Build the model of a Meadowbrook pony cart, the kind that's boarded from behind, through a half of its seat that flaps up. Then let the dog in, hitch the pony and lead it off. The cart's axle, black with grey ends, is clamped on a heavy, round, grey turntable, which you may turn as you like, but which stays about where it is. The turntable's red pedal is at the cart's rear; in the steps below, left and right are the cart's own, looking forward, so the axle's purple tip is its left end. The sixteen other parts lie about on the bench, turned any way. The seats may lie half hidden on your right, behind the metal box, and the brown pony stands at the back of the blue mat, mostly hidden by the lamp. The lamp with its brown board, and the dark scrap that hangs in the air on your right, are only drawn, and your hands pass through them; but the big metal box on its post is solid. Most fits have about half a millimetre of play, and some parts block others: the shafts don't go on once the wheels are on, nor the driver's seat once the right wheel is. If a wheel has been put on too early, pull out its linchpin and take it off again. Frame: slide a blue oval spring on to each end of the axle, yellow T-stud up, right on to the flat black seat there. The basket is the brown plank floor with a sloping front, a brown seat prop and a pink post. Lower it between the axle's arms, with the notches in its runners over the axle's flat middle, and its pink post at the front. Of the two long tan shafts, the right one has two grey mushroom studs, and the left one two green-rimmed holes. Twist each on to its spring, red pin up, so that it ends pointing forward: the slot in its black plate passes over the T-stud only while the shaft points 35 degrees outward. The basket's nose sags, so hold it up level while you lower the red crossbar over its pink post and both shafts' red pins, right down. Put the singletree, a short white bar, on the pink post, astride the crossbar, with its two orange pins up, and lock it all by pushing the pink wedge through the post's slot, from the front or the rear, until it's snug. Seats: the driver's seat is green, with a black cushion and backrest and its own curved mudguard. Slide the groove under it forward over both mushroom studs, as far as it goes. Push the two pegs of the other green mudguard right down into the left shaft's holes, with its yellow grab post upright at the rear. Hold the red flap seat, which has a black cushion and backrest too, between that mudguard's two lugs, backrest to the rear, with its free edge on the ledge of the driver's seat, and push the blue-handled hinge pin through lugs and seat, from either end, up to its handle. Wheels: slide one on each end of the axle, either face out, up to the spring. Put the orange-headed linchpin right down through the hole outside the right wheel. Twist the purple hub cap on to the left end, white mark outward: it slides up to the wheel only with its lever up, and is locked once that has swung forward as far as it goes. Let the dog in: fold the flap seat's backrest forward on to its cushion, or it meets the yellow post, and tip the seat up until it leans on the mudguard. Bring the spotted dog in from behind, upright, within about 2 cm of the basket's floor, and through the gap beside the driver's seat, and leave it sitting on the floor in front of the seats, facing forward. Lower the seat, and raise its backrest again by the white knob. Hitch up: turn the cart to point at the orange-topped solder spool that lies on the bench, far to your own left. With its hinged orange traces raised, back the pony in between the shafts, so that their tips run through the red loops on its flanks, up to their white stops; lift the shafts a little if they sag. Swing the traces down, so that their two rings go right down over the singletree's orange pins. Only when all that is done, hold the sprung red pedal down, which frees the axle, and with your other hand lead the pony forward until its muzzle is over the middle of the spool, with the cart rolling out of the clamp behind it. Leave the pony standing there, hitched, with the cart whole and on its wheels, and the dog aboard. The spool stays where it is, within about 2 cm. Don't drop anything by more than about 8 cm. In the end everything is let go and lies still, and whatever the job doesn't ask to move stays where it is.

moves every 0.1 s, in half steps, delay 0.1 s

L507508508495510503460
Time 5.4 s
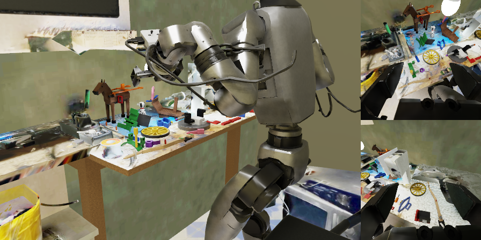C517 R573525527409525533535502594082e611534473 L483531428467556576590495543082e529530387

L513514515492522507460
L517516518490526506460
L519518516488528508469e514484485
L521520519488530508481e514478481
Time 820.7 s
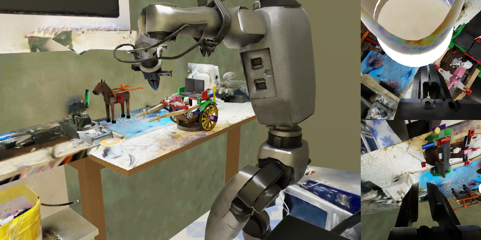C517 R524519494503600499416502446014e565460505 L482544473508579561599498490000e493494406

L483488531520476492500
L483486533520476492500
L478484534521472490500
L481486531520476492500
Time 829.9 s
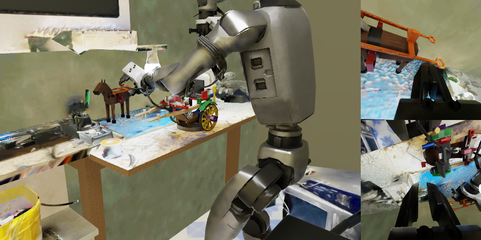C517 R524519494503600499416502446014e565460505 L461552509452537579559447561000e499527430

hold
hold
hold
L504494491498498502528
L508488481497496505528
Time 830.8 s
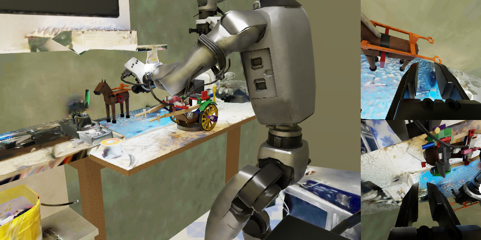C517 R524519494503600499416502446014e565460505 L462548505445539574559455567027e498526427

L492488488469484528500
L492488488469484528500
L492490488469484528500
L490488488470484526500
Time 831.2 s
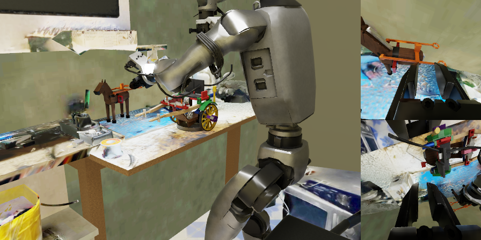C517 R524519494503600499416502446014e565460505 L460545503432541561557477579027e497524430

L488488487470484526500
L485496493475488521500
L482506498483490515500
L477510501488492510500
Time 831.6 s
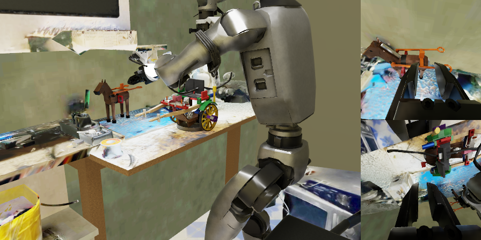C517 R524519494503600499416502446014e565460505 L458543502423539551553495585027e496522434

L479508502490494508500
L482506500492496509500
L487506503495498505500
L487506505
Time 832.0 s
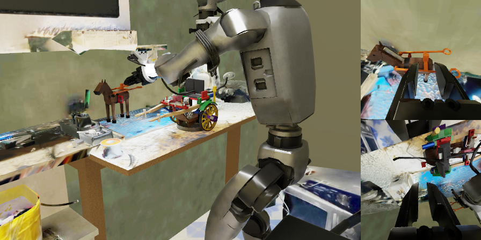C517 R524519494503600499416502446014e565460505 L454544502420538547550500586027e497522437

L489506506
L489506504
L491504504
L490504506
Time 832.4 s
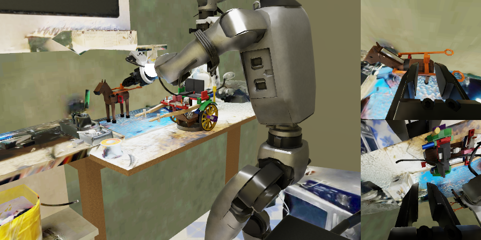C517 R524519494503600499416502446014e565460505 L453545503420539546550500586027e497522438

L491504504
L491504504
L493502503
L495502505
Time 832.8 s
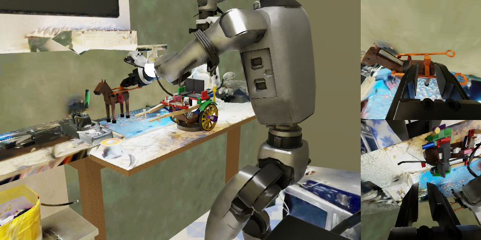C517 R524519494503600499416502446014e565460505 L451545504420539546550500586027e497521439

L493502505
L493502505
L493502505
L493502505
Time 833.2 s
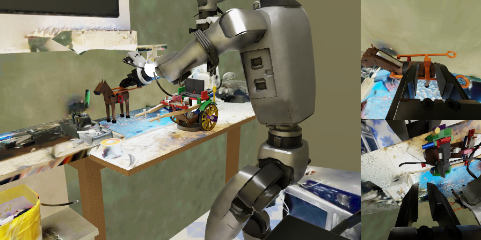C517 R524519494503600499416502446014e565460505 L450546505420539546550500587027e498521440

L493502505
L493502505
L495502503
hold
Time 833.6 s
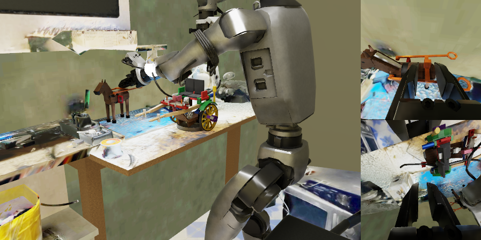C517 R524519494503600499416502446014e565460505 L450546505420539546550500587027e498521441

hold
hold
hold
hold
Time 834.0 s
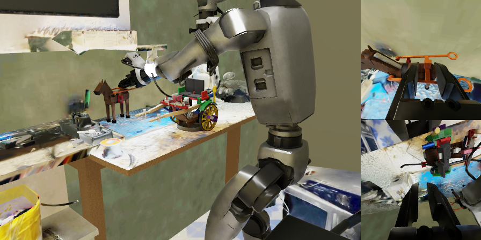C517 R524519494503600499416502446014e565460505 L449546505420539546550500587027e498521441

hold
hold
hold
L499500504
L497502505
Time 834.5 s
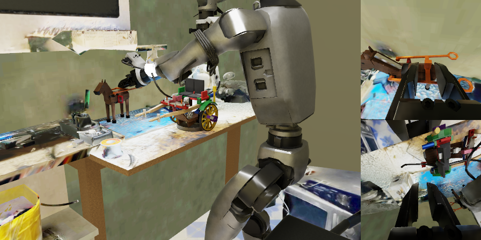C517 R524519494503600499416502446014e565460505 L449546505420538546550501586027e498521442

L497502505
L498502502500500500495
L498502500500500500495
L500500500500500500495
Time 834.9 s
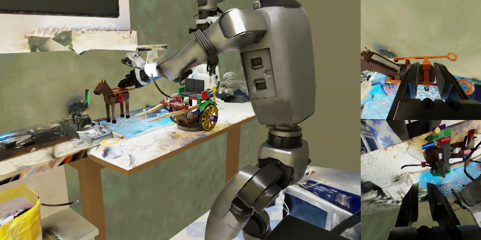C517 R524519494503600499416502446014e565460505 L449546506420538546550501586025e498521442

L500502500498500500495
L500502500498500500495
L500502500498500500495
L500502498500500500495
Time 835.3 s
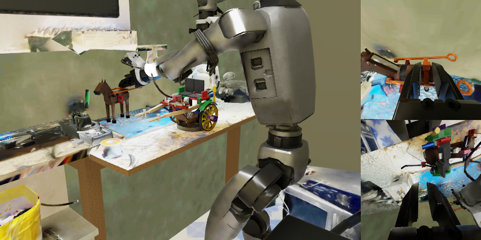C517 R524519494503600499416502446014e565460505 L449546506420538546550501586017e498520443

L502502500500500500495
L500500500500500500495
L500502498500500500495
L500502498500500500495
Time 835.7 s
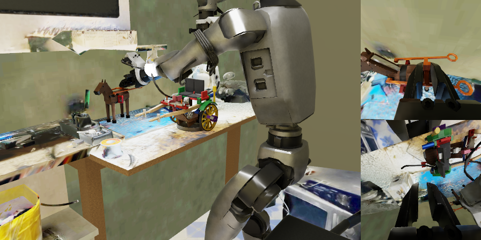C517 R524519494503600499416502446014e565460505 L449546506420538546550501586012e498520443

L500502498500500500495
L500502498500500500495
L500502498500500500508
hold
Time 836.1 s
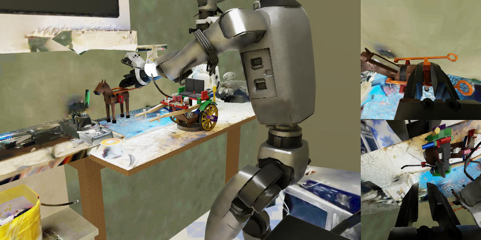C517 R524519494503600499416502446014e565460505 L449546506420538546550501586012e498520443

hold
hold
L500494498512502492500
L499486496525502487500
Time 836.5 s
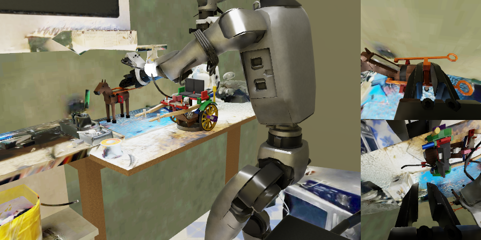C517 R524519494503600499416502446014e565460505 L449546506420537547551500586012e498521441

L497478495537502479500
L499476496542502478500
L497476493540502476500
L497476493540500476500
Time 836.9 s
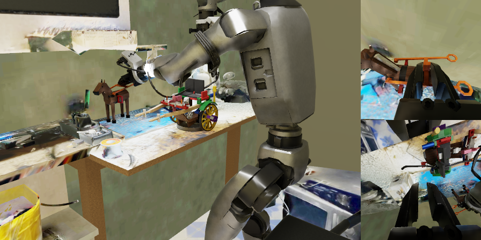C517 R524519494503600499416502446014e565460505 L448543505424535555551479584012e497522437

L496478491540500474500
L494478490540500474500
L495484493526502483500
L498492498514502491500
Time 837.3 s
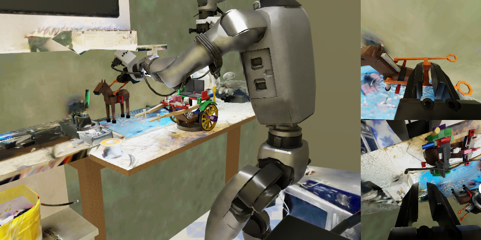C517 R524519494503600499416502446014e565460505 L447540503429532563546453575012e497524433

L502498500505500495500
hold
hold
hold
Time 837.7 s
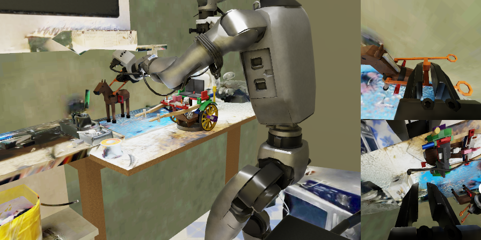C517 R524519494503600499416502446014e565460505 L447539503429531564546452575012e497524432

L502500500502500498514
L502500500502500498512
L500500500500500500507
hold
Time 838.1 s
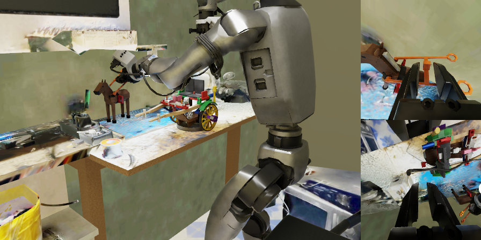C517 R524519494503600499416502446014e565460505 L448540503430532564545451574024e497524432

hold
hold
L506492493500500500510
L512486484500500500510
L517480479502502500506
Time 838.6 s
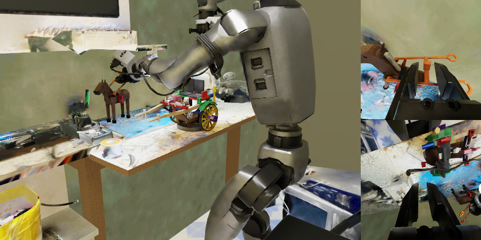C517 R524519494503600499416502446014e565460505 L448539502429532563545451575030e497524431

L517478477
L511484486
L508490483502500500512
L505494477502498500512
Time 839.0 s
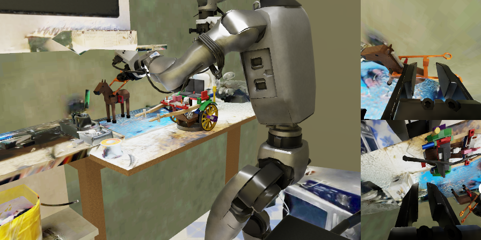C517 R524519494503600499416502446014e565460505 L450536499430531564546451574036e496524426

L503494466503496503507
L503490468505496503500
L496496472505496503500
L491500476507496506500
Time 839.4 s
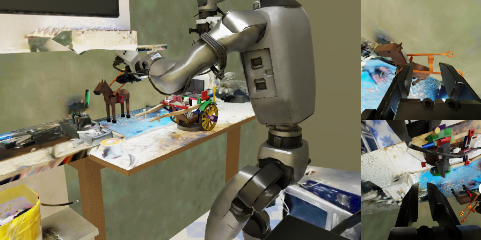C517 R524519494503600499416502446014e565460505 L451537494429530564545451574045e497525422

L487506477507496506500
L484506478505496507500
L484504480505496505500
L484506480503496505500
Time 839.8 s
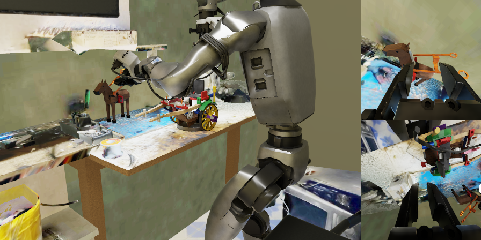C517 R524519494503600499416502446014e565460505 L450538491428527564545449573045e498526419

L486506481503496505500
L487506483501496504500
L487506483
L487506483501496504500
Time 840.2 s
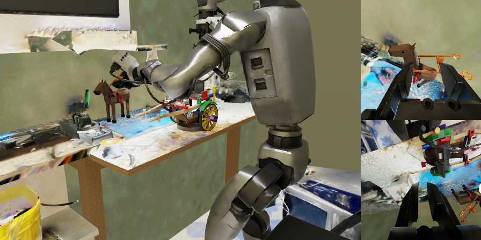C517 R524519494503600499416502446014e565460505 L449539489427524563545448573045e499527417

L487506483
L487506485
L488506487502498502500
L489506485
